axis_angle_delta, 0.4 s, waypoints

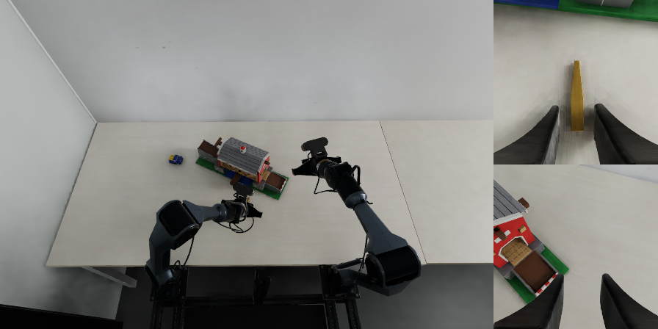R 353 -198 245, 67 16 -72, 26 -96 3, 30. L 285 29 15, 47 -17 -86, -35 -94 -1, 27. Camera -170 17 1070, 53 0 -85, -1 -100 -1

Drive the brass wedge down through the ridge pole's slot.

right position: 0.0 0.0 0.0; gripper: 3.0
left position: 0.0 0.0 0.0; gripper: 0.0
